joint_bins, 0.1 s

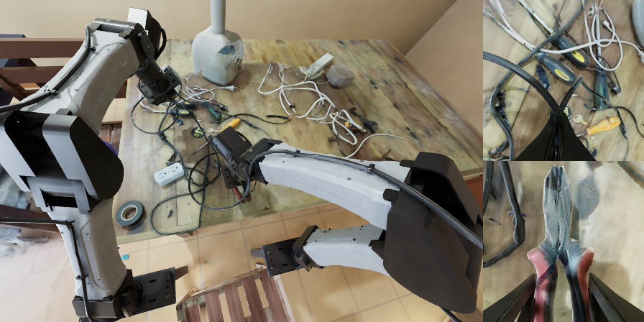R joints 34 87 47 -35 7 23, 259 -84 37, 29 4 -96, 17 -99 1, 49. L joints -14 131 128 -64 3 -43, 518 87 143, 37 -15 -91, 41 -86 31, 5. Camera 49 1 566, 43 -19 -88, -21 -97 11

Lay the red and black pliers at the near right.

128 129 128 128 128 128 113 128 128 128 128 128 128 0
